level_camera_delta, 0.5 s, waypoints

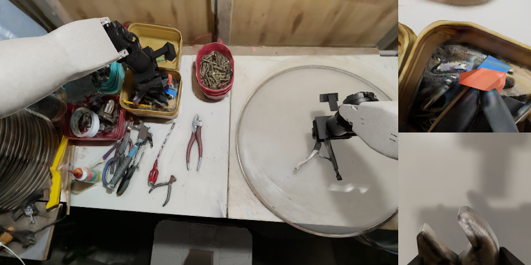R 343 733 206, 0 100 0, 100 0 6, 47. L -176 654 380, 29 96 2, 25 -6 -97, 76. Base. Camera 777, -6 96 29, 100 7 0

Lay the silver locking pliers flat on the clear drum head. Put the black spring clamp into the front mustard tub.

R498510505501500500519 L502530503500500500459 B500500500
